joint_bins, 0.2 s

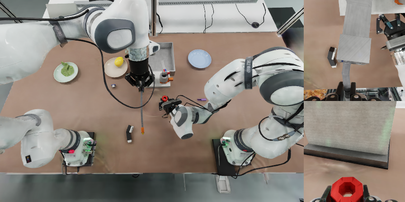R joints 31 30 40 -141 -123 112 156, 292 -68 54, 82 27 -51, 31 -95 0, 43. L joints -72 -3 13 -106 -16 93 -53, 211 72 390, -33 1 -94, -4 -100 1, 9. Camera -54 20 937, 35 1 -94, -1 -100 -1

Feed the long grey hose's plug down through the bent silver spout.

128 128 128 128 128 128 128 9 135 138 130 140 118 114 135 0
